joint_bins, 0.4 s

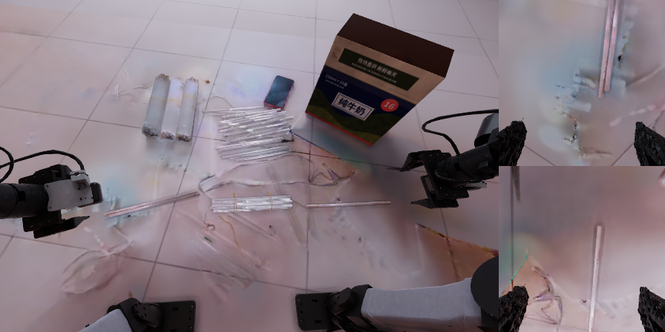R joints -40 102 84 -68 -4 49, 270 -430 123, 8 2 -100, -100 -2 -8, 85. L joints 38 87 68 -60 12 112, 259 374 136, 28 -6 -96, -94 -25 -25, 85. Camera 121 3 590, 42 -4 -91, -5 -100 3

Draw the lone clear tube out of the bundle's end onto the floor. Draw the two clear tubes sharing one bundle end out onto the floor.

128 128 128 128 128 128 233 128 127 128 128 128 128 232
